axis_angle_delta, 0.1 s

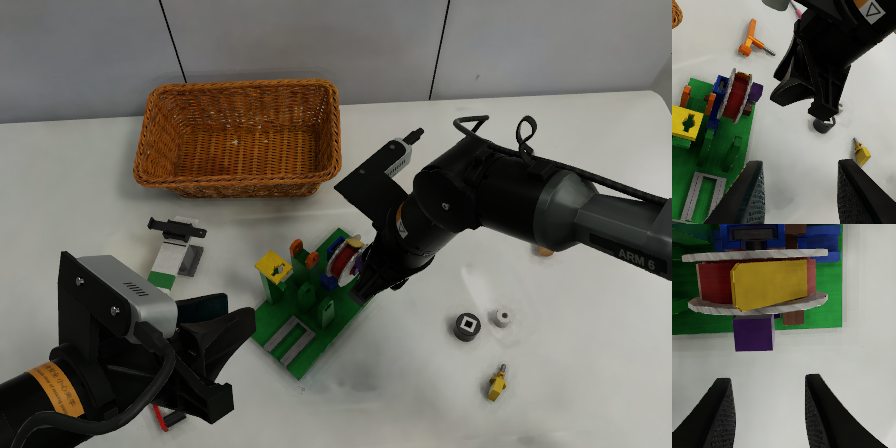R 282 -68 116, 17 18 -97, 70 -72 -1, 30. L 171 92 264, 56 -69 -46, -57 -72 39, 30. Camera -1 15 684, 52 -4 -85, -9 -100 0

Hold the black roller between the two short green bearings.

right position: -1.9 -4.2 -0.7; rotation: -0.79 0.60 -0.10 5.1; gripper: 3.8
left position: 0.0 0.0 0.0; gripper: 3.0
